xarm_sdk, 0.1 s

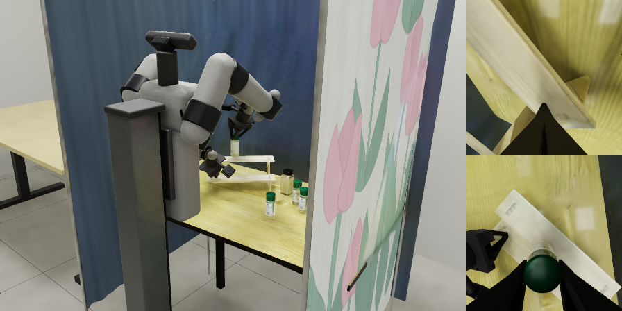R 495 161 220, 3 41 -91, 99 -10 -1, 33. L 400 194 61, 46 21 -86, -89 6 -45, 0. Camera -861 -931 768, 73 59 -34, 63 -78 0
right.set_servo_cartesian([495.2, 161.3, 219.6, -179.2, -24.1, 83.7])
right.set_gripper_position(313)
left.set_servo_cartesian([400.3, 194.4, 61.2, -152.3, 12.5, -87.5])
left.set_gripper_position(0)

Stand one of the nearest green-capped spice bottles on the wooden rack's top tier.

right.set_servo_cartesian([504.2, 187.0, 214.8, -179.2, -25.4, 84.4])
right.set_gripper_position(0)
left.set_servo_cartesian([395.3, 193.3, 56.3, -153.6, 11.9, -87.8])
